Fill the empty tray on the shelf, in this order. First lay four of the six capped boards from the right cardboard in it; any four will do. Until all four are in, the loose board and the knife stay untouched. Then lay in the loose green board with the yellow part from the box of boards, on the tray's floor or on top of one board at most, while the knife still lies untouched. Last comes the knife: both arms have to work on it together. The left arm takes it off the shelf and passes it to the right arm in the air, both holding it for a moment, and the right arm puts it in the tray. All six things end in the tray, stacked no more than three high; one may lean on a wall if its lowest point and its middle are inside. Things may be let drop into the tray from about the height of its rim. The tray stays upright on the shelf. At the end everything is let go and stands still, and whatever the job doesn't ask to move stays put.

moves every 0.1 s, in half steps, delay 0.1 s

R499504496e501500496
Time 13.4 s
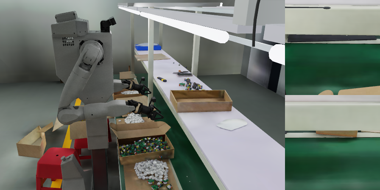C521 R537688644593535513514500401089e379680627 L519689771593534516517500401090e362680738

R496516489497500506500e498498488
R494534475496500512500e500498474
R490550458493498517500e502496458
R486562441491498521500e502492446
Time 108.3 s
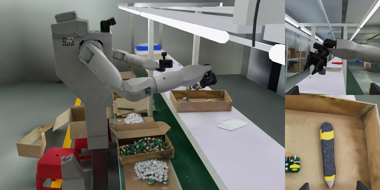C521 R608631634527561575594468493043e491620566 L554616747519453414402498479065e443628833

hold
hold
hold
hold
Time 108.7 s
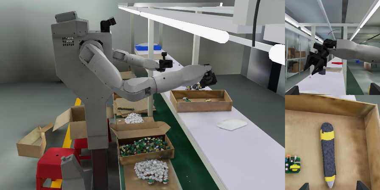C521 R608631635526561575594468493043e492620566 L554616747519453414402498479065e443628833

hold
hold
hold
hold
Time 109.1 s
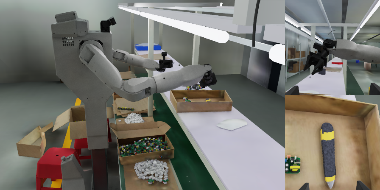C521 R608631635526561575594468493043e492620566 L554616747519453414402498479065e443628833

hold
hold
hold
hold
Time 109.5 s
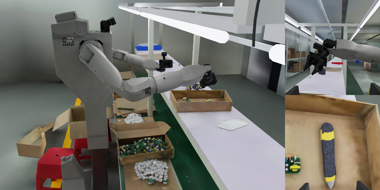C521 R608631635526561575594468493043e492620566 L554616747519453414402498479065e443628833

done
